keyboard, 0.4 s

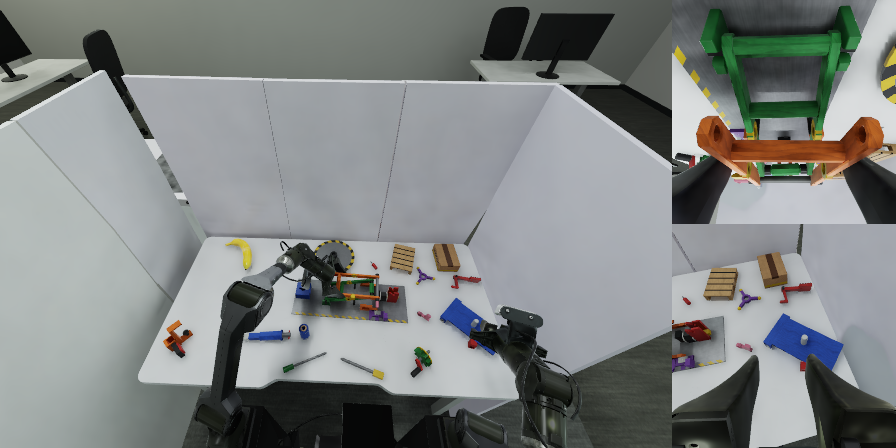R 387 666 270, 19 67 71, 96 2 -27, 36. L 18 857 509, 64 77 -5, 11 -3 99, 89. Camera 944, 0 73 68, 100 0 0

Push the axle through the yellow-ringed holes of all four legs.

R> x1 L> a2 f9 s3 j4 x12
